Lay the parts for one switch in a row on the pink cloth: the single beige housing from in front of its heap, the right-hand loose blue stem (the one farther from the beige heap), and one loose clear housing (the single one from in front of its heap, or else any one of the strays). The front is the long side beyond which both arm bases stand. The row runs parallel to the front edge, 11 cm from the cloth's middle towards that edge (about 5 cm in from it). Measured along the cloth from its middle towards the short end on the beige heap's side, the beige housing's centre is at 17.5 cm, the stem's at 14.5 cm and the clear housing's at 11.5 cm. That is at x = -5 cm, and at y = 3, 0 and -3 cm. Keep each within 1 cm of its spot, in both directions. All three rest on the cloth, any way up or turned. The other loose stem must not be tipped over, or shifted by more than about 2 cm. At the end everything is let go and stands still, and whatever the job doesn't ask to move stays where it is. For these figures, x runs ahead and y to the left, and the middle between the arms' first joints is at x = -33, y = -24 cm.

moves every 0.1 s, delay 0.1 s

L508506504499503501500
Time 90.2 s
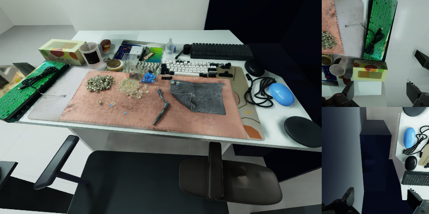C551 R671518344502588548400499505088 L348519363503589546400499508088

L530522514496513504500
L562546526492526507500
L594571529489540511500
L618591520487549513500
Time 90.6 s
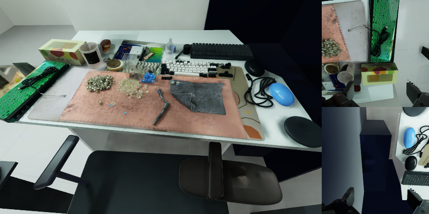C551 R671518344502588548400499505088 L362529369506592540404495528088

L582565508491535509500
L586573494491537510500
L593585477490543511500
L584577478491539510500
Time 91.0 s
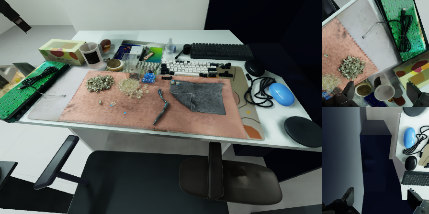C551 R671518344502588548400499505088 L395556372510597524431490571088

L572575466491537509500
L565577455492538509500
L577598436489548511500
L552575444491538508500
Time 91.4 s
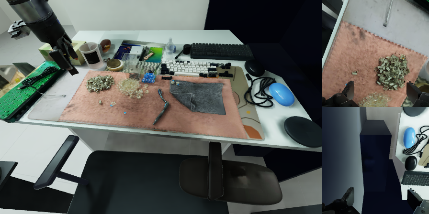C551 R671518344502588548400499505088 L424587358505600507477494597088

L529547462494524505500
L512521482498511503500
L503506495
hold
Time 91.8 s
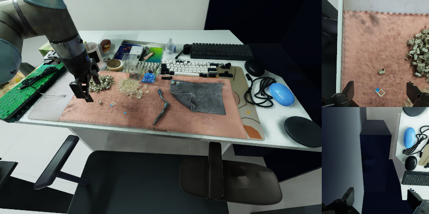C551 R671518344502588548400499505088 L435602346500600500506500600088

hold
hold
hold
L498506501500497500460
L497511503500493500460
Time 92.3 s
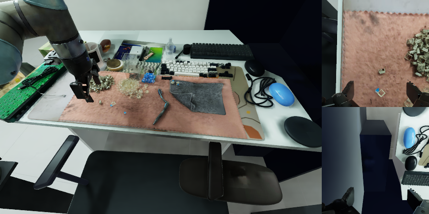C551 R671518344502588548400499505088 L435603345500600500506500600087

L497510503500494500460
L497510504500493500460
L496511503500493500470
L495516504500490500481
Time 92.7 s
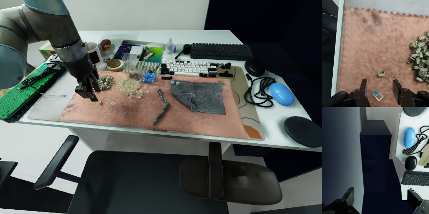C551 R671518344502588548400499505088 L434606346500600500498500600039

L496515504500490500495
L498510503500493500500
L498509502500494500500
L498510501500494500500
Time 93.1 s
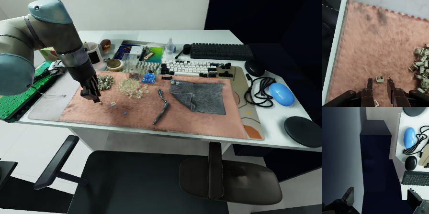C551 R671518344502588548400499505088 L433611347500600500487500599027

L498510501499493500500
L499509501499496500500
L499509501
L500507501
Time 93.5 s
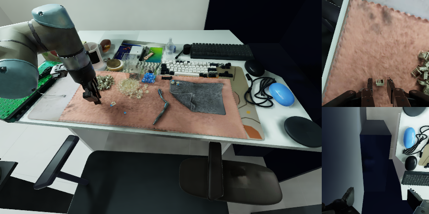C551 R671518344502588548400499505088 L433614348500600500481500598027

L499507500
L500506500
L500507500
L500504500500500500473
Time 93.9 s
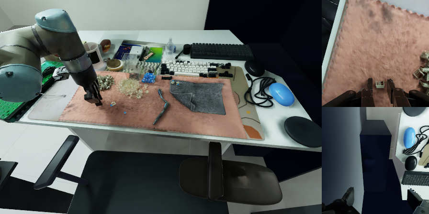C551 R671518344502588548400499505088 L433617348500600500481500598027

L499502500500500500473
L499500500500500500474
L500500500500500500486
L500500500500500500486
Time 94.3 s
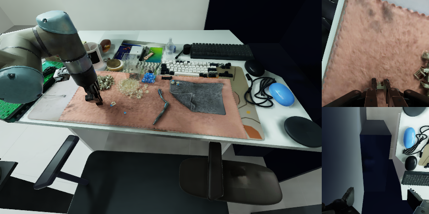C551 R671518344502588548400499505088 L433618348500600500481500598015

L500500500500500500486
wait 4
L500494500
L500488500
L500483500
L501482501
L501488501
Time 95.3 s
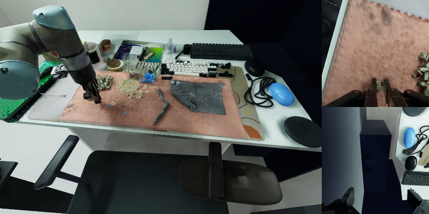C551 R671518344502588548400499505088 L432614348500600500481500598015

L501494501
hold
hold
L509499485
L523499457
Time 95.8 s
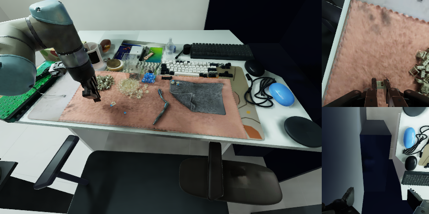C551 R671518344502588548400499505088 L433612347500600500481500598015

L529499445
L518499463
L506499489
hold
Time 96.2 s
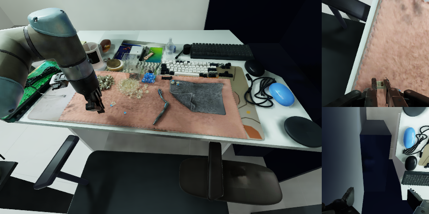C551 R671518344502588548400499505088 L440612333500600500481500598015

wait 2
L500504500
L500507500
L499511500
L499510500
L499508500
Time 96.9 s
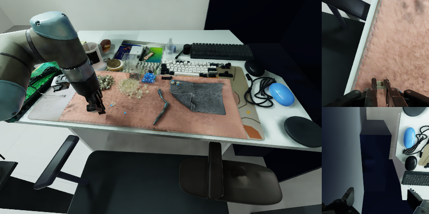C551 R671518344502588548400499505088 L441614333500600500481500598015

L499507500
L499507500
L499508500
L499505500500500501514
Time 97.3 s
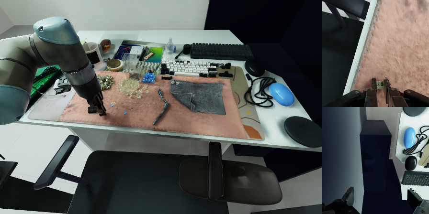C551 R671518344502588548400499505088 L441616333500600500481500598015

L499503500500500501508
L499500500500500500508
hold
hold
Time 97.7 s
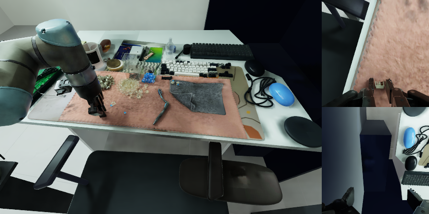C551 R671518344502588548400499505088 L440617333500600500481500598023

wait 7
L500495500
L500490500
L501486500
L501486500
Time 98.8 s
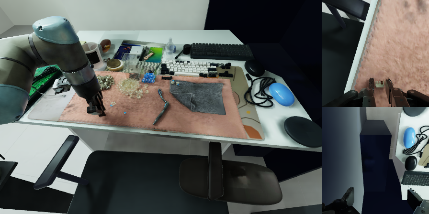C551 R671518344502588548400499505088 L440615333500600500481500598023

L501491500
L501495500
hold
hold
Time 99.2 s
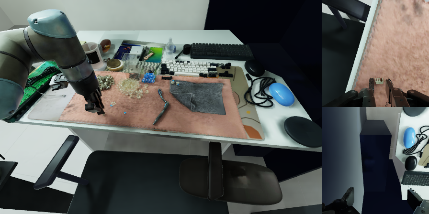C551 R671518344502588548400499505088 L440612333500600500481500598023

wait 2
L501500500500501500500
L503500500500505500500
L507499500500510500500
L510499500500515500500
L513499500500519501500
L515500500500523501500
